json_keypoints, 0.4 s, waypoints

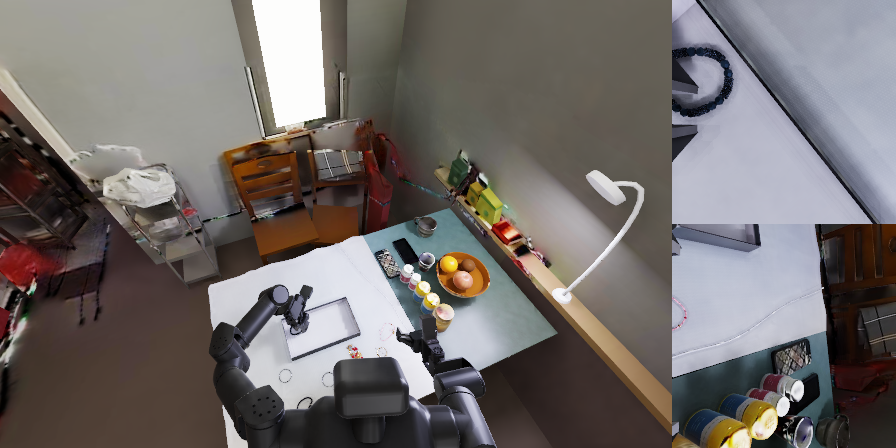R 359 -211 204, 81 15 -57, 17 -99 -3, 107. L 423 227 31, 0 0 -100, -34 -94 0, 23. Camera -74 52 1316, 64 1 -77, -2 -100 -2
{"right": {"points": [262.3, -229.8, 272.4, 348.3, -149.1, 205.3, 369.7, -273.9, 202.2]}, "left": {"points": [423.8, 226.9, 151.1, 415.9, 206.4, 31.2, 430.7, 247.4, 31.1]}}

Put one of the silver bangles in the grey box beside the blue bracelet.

{"left": {"points": [359.2, 239.2, 199.3, 351.8, 218.3, 79.3, 366.7, 259.6, 79.2]}}
